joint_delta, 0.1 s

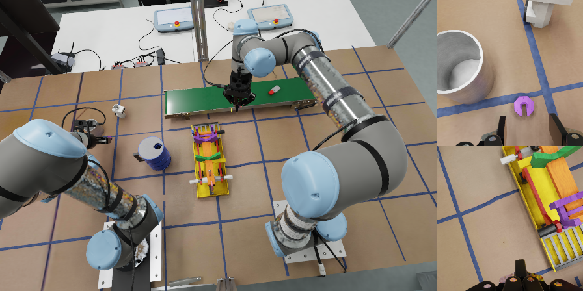R joints 99 -79 86 -84 -84 -150, 472 -130 258, -23 9 -97, 34 94 0, 0. L joints -49 -106 -135 -9 68 47, 516 523 50, 49 -8 -87, -16 -99 0, 47. Camera -36 -11 1019, 42 -3 -91, -11 -99 -2

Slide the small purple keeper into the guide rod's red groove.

R500500500500500500499 L490478509518505485506
